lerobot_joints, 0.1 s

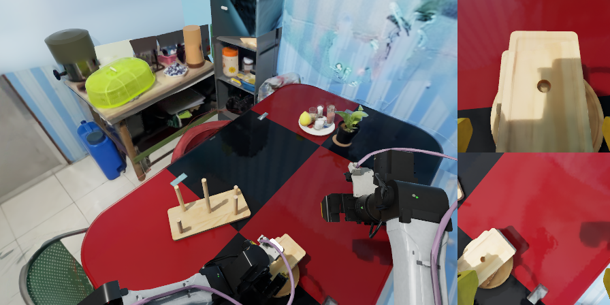R joints -13 77 97 -83 -7 -11, 273 -275 299, 46 2 -89, -1 -100 -2, 94. L joints -59 81 39 1 -8 -8, 216 -83 105, 51 -57 -64, -74 -67 2, 94. Camera -49 4 852, 69 4 -72, 2 -100 -3
{"right_j1.pos": -13.2, "right_j2.pos": 76.8, "right_j3.pos": 96.7, "right_j4.pos": -83.4, "right_j5.pos": -7.0, "right_j6.pos": -10.9, "right_grip.pos": 100, "left_j1.pos": -58.8, "left_j2.pos": 80.5, "left_j3.pos": 39.0, "left_j4.pos": 0.9, "left_j5.pos": -7.9, "left_j6.pos": -8.1, "left_grip.pos": 100}

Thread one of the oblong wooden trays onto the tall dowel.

{"right_j1.pos": -13.2, "right_j2.pos": 76.8, "right_j3.pos": 96.7, "right_j4.pos": -83.4, "right_j5.pos": -7.0, "right_j6.pos": -10.9, "right_grip.pos": 100, "left_j1.pos": -59.4, "left_j2.pos": 82.1, "left_j3.pos": 37.4, "left_j4.pos": 7.8, "left_j5.pos": -7.5, "left_j6.pos": -7.2, "left_grip.pos": 100}
